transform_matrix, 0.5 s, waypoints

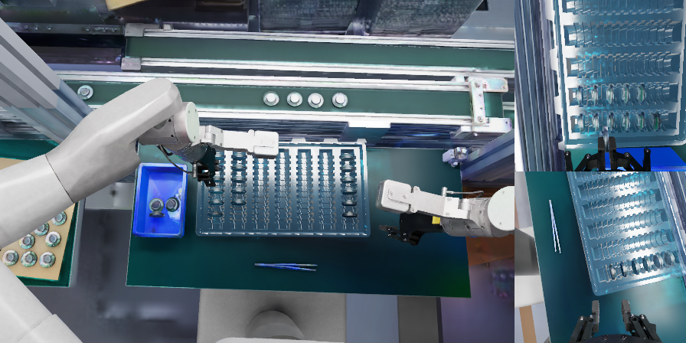R 292 -187 150, 8 46 -88, 98 -18 0, 28. L 395 147 96, 1 -18 -98, -100 -2 0, 5. Camera 183 53 961, 23 1 -97, 3 -100 0
right matrix: 0.155 0.985 0.081 0.292 0.870 -0.175 0.462 -0.187 0.469 -0.002 -0.883 0.150; gripper: 0.028
left matrix: 0.022 -1.000 0.006 0.395 -0.983 -0.023 -0.180 0.147 0.180 -0.002 -0.984 0.096; gripper: 0.005

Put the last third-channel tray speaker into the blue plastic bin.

right matrix: 0.160 0.984 0.078 0.292 0.868 -0.178 0.463 -0.188 0.470 -0.006 -0.883 0.149; gripper: 0.030
left matrix: 0.038 -0.999 0.010 0.355 -0.978 -0.040 -0.205 0.264 0.206 -0.002 -0.979 0.080; gripper: 0.000
